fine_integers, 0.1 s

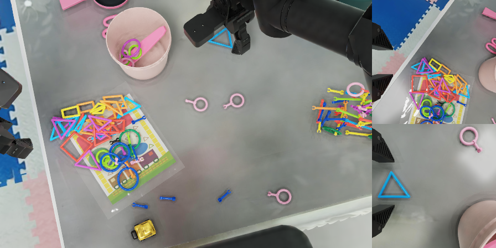R 560 -176 31, 0 0 -100, 92 39 0, 72. L 404 304 194, 17 -5 -98, -81 -58 -11, 41. Camera 154 27 1110, 20 -5 -98, -25 -97 0
55961,-17588,3141,-17338,-26125,-29,7215,40359,30368,19384,-27462,14281,-2753,4140

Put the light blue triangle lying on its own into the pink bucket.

55955,-17741,3017,-17305,-26171,-13,7318,40364,30369,19385,-27455,14280,-2738,4176
